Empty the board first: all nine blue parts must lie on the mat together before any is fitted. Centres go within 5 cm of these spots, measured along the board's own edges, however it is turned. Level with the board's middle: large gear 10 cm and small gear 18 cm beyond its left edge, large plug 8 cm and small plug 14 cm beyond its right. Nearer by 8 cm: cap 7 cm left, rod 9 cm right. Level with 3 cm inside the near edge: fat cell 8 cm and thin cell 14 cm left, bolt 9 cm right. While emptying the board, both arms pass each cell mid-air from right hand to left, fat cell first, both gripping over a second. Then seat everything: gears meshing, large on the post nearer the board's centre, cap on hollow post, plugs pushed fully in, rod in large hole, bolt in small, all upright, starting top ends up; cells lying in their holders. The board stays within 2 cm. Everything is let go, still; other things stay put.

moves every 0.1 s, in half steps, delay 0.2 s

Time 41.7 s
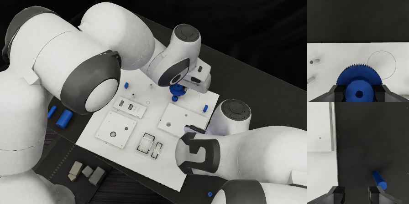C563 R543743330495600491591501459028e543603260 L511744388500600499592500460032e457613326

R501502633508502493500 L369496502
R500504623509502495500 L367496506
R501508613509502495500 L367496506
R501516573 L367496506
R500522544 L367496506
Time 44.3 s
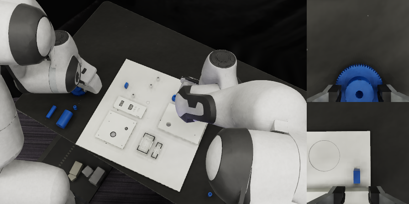C563 R544750370500600500591500459028e546621282 L428759392500600499592500460049e427611337

R500524504 L500476500
R499514503 L499458498
R500510504 L498448497
R499508503 L497454495
R501508502 L499464494
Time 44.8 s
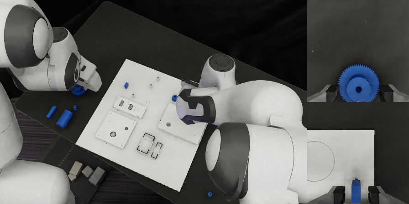C563 R544756371500600500592500460028e547625286 L428753393501600500592499460048e426608334

R501504502500500500472 L500484496
R501504502500500500472 L499492498
R499502503500500500487
R500504500500500500491 L498498497
R498502501500500500491
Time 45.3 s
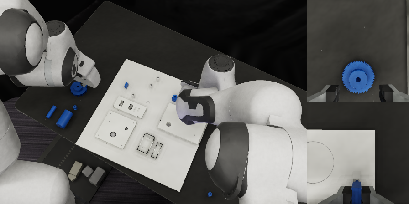C563 R544756371501600500592499460010e547626286 L428748393501600500592499460048e426604329

R500502500500500500491
hold
hold
hold
hold
hold
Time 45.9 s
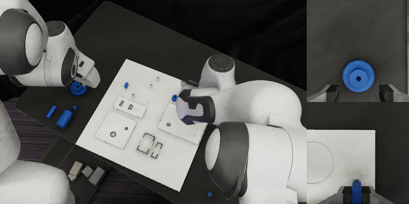C563 R544756371501600500592499460010e547626286 L428748392500600500592500460048e426604328

hold
R500490500 L520496498500500500487
R500478500 L541494495500500500487
R504452491 L581494488
R506432478 L604496484500500500507
R520438435 L625498481
R532458403 L631498482
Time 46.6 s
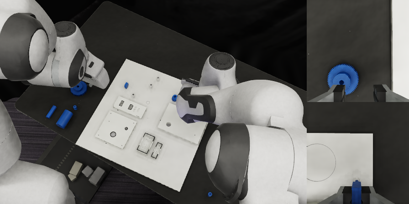C563 R545749370501600500592499460010e547621282 L442747390500600500591500460034e431604326

R541484379 L631500482
R540490382 L630502485
R535508392 L630504485
R533522402 L633502486
R520540440 L632502484
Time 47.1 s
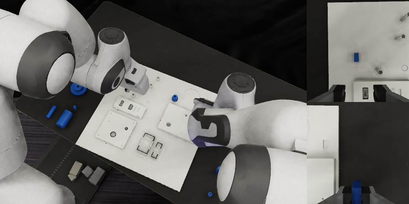C563 R555745344501600500592499460010e548610270 L476746385500600500591500460034e444605324

R511548471 L632502484
R501540497 L621504485
R500528500 L611504489
R503510501 L577504493
R502504499 L552502498
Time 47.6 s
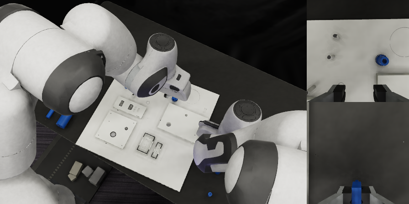C563 R557756335500600500592500460010e551612271 L506746380500600500591500460034e455609323

R500504500 L521502500
R500502500 L508502502
L500504500
L501504502
L501504502
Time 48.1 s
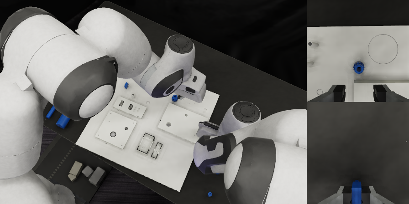C563 R557757335501600500592500460010e551613273 L515746379500600500592500460034e459611323

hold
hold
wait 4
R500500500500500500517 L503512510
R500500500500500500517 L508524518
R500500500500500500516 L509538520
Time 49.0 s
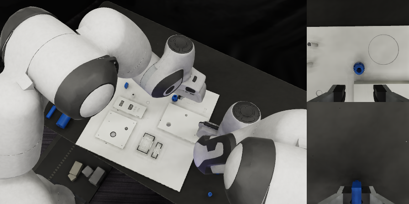C563 R557757335501600500592500460010e551613273 L516747380500600500592500460034e460613324

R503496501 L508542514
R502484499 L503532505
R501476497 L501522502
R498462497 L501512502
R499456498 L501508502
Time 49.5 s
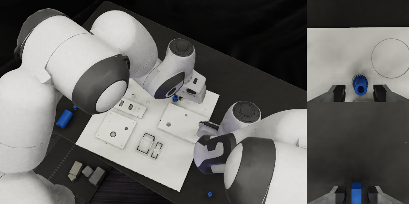C563 R558756336501600500592499460025e551612271 L517756383500600500592500460034e464618329

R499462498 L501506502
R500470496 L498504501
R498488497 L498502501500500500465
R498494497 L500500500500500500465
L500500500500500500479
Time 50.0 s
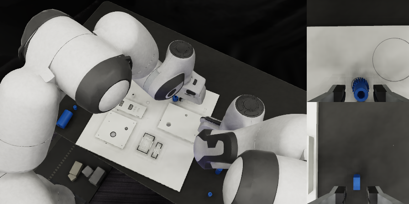C563 R558748336501600500592499460025e549607266 L517757383500600500592500460021e464619329

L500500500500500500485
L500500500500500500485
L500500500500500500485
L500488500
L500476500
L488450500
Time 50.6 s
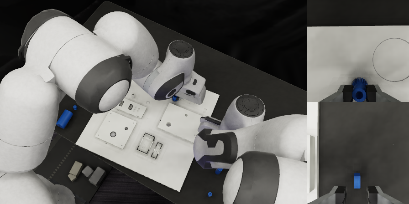C563 R557748335501600500592499460025e549607266 L517757383500600500592500460016e463618329

L475434501
R484498512 L431442508
R466494522 L395460515
R431494545 L368488516
R410498559 L371496517
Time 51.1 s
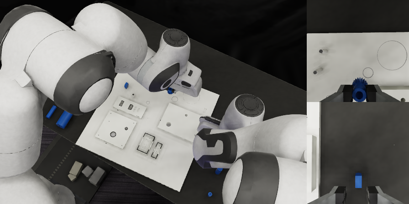C563 R554747337500600500592500460025e547608267 L505745385500600499592500460015e455611325

R393502574 L376498514
R392504577 L376498517
R394502576500504500500 L374496518
R391502575 L376498517
R389502576 L377498518
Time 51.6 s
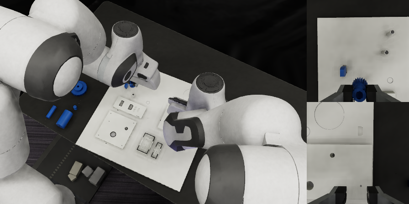C563 R528746354500600501592500460025e539612275 L472744391500600499592500460015e442605325

R390504578 L377498518
R390504578 L376496517
R392504577 L376498517
R390502578 L378498517
R390502578 L377498518
